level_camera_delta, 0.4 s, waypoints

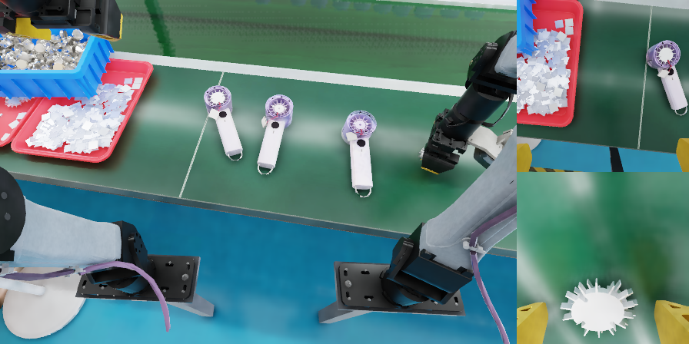R 374 532 354, 0 100 -1, -50 -1 -87, 68. L -264 244 380, 1 89 45, 100 1 -4, 90. Camera 549, -2 86 51, 100 2 0

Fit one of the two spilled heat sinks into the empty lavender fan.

R501498501501500500480 L500500500500500500501
